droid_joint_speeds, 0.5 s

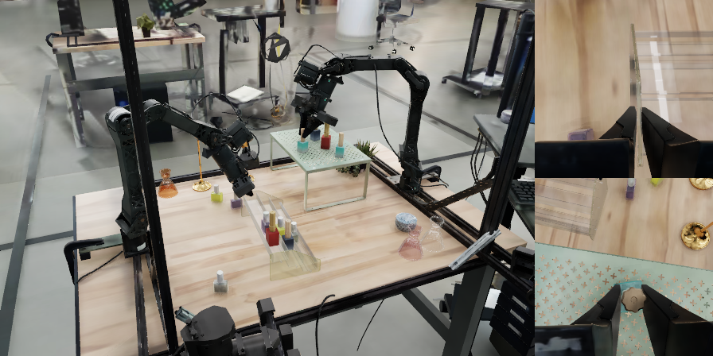R joints -32 93 87 -62 -19 -38, 151 -120 218, -9 50 -86, 99 16 -1, 15. L joints 15 92 54 -25 10 18, 68 98 84, -5 -49 -87, -100 8 1, 4. Camera -1062 483 789, 82 -32 -48, -37 -93 0

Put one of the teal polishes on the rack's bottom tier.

[0.04, 0.02, 0.19, -0.15, 0.02, 0.04, 1.00, 0.00, 0.00, 0.00, 0.00, 0.00, 0.00, 1.00]
